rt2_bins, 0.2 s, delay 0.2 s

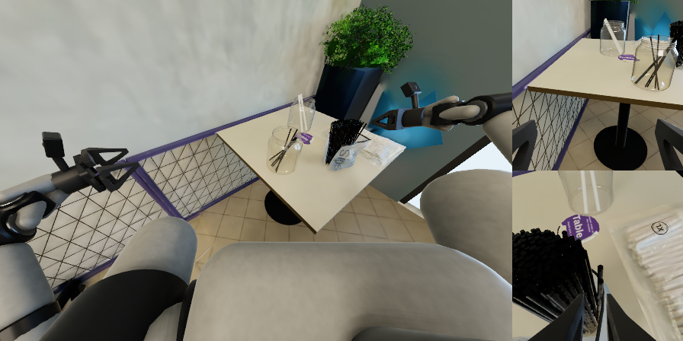R 594 -408 229, 78 35 -52, 35 -93 -10, 16. L 372 425 231, 75 -66 -6, -66 -75 1, 89. Base. Camera 65 58 498, 70 1 -72, 1 -100 0

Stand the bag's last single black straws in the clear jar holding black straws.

0 129 128 124 128 128 128 206 128 128 128 128 128 128 3 128 128 128
